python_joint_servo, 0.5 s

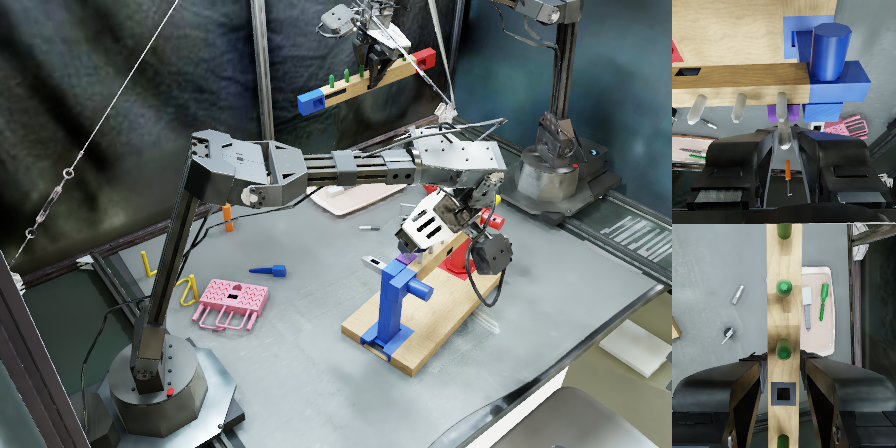R joints -26 8 -27 -7 99 -19, 205 -103 321, 18 9 -98, 98 -14 16, 20. L joints -26 22 -17 22 102 55, -96 73 195, 46 9 -88, -17 99 1, 9. Camera -573 586 755, 63 -49 -60, -62 -79 0
right.servo_j([-0.462, 0.136, -0.475, -0.115, 1.726, -0.340])
right.gripper.move(0.020)
left.servo_j([-0.450, 0.375, -0.294, 0.380, 1.777, 0.963])
left.gripper.move(0.009)

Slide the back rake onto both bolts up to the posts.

right.servo_j([-0.439, 0.156, -0.498, -0.097, 1.718, -0.344])
right.gripper.move(0.000)
left.gripper.move(0.000)
